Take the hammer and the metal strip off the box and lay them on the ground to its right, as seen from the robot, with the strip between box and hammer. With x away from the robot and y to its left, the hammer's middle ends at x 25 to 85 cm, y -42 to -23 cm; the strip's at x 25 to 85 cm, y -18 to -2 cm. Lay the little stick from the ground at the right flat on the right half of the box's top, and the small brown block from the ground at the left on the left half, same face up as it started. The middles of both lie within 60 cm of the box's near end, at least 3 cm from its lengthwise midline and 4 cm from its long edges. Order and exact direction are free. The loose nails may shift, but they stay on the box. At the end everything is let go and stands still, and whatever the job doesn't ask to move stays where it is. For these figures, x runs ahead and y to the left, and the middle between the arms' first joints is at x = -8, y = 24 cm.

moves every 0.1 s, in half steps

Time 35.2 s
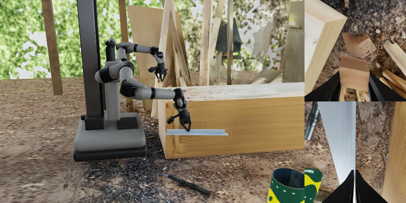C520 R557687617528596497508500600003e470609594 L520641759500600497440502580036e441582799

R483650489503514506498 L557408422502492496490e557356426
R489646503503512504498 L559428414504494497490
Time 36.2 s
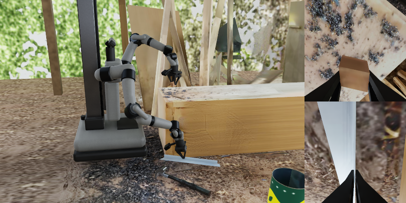C520 R554743633524597495520500598003e474648614 L542641722499600501437498578036e472565772

R507544513 L505546503e514538516
R510524512 L504530500e509540521
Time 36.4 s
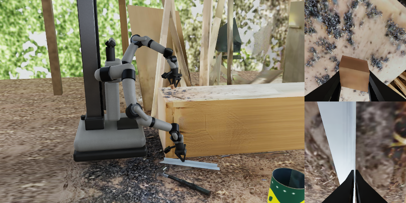C520 R554746632524597494521501598003e475649617 L542644722499600501437498578036e473567772

R509516514 L504522502
R506510514 L505512507
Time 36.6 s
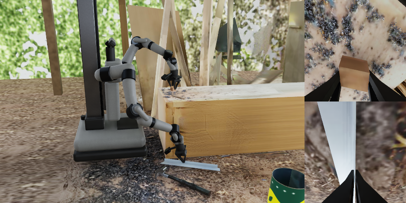C520 R555748632525597495521500598003e476649618 L541648721498600501437498578036e474571774

R505506512 L506506506
R504504509500498500540 L507500504499500497520e501518512
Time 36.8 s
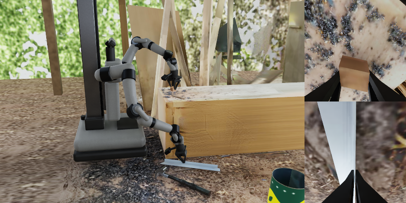C520 R555749633525597495521500598003e476650619 L541648722498600501437498578036e474571774

R503500511500498500540 L507498504499500497520e501518512
R502500510500498500531 L506498506498498499519
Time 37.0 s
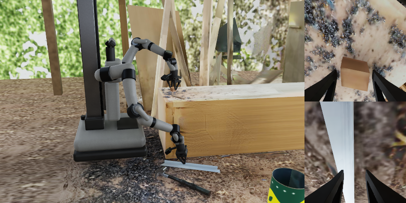C520 R556748633525597495521500598032e477649619 L541648721498600500438499579051e474573775

R496504507499498502510 L509496509
R495504509 L510496507
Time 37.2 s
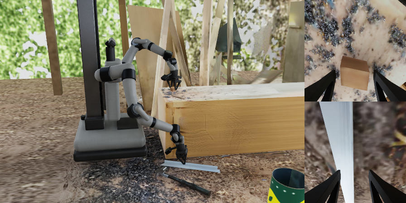C520 R556748633525597495521500598041e477650620 L541648721499600500438499578055e474573775

R496502507 L508496506
R497502505 L506498506
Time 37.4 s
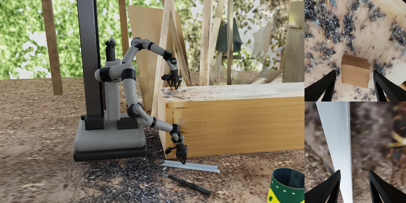C520 R556748634525597495521499598041e477650620 L542647721499600500437499578055e474573775

L504500505
hold
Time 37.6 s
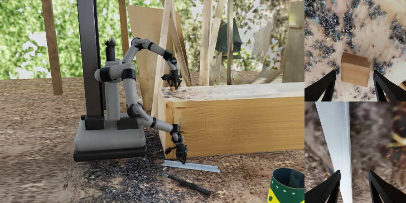C520 R556749634525597495521499598041e477650620 L542647722499600500437499578055e474573775

hold
hold
R498480499 L500480500
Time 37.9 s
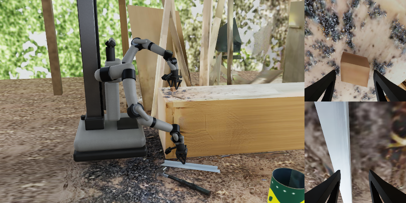C520 R556748635525597495520499598041e477650619 L542647722499600500437499578055e473573775

R498458499 L500458500
R496426498 L497424496
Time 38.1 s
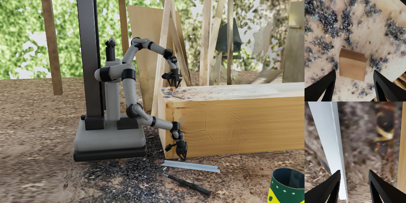C520 R556742637526597497520498598041e475648616 L542644723498600501436498577055e473572776

R492410482 L497398494e478480507
R488404480 L493388492e478476504
